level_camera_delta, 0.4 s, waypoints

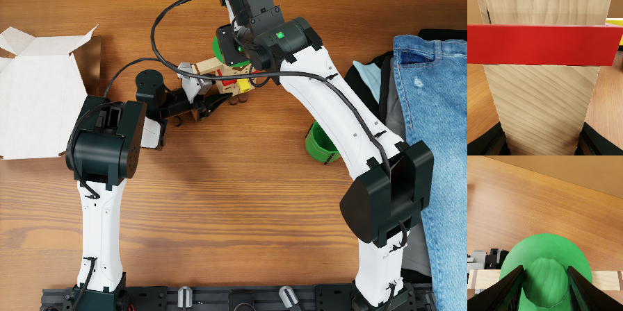R 21 654 467, -23 76 61, 93 0 36, 39. L -3 828 452, 91 10 39, 39 1 -92, 46. Camera 866, 2 95 32, 100 -2 0

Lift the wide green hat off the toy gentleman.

R527454501504502502496 L500500498500501500490
